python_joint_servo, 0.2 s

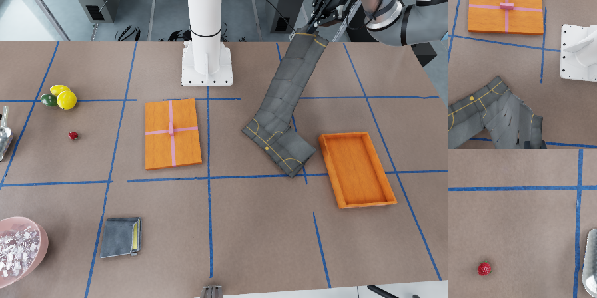R joints 83 -97 105 -92 141 9, 438 -711 219, -5 12 -99, -2 -99 -12, 88. L joints -60 -124 -145 -33 -141 41, 317 290 458, -12 -20 -97, -99 -7 13, 12. Camera 848 4 825, -42 6 -91, 5 100 4
right.servo_j([1.451, -1.689, 1.834, -1.603, 2.455, 0.160])
right.gripper.move(0.088)
left.servo_j([-1.048, -2.165, -2.539, -0.577, -2.455, 0.721])
left.gripper.move(0.012)

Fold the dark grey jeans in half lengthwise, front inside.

left.servo_j([-0.826, -1.877, -2.641, -0.900, -2.344, 0.528])
left.gripper.move(0.000)
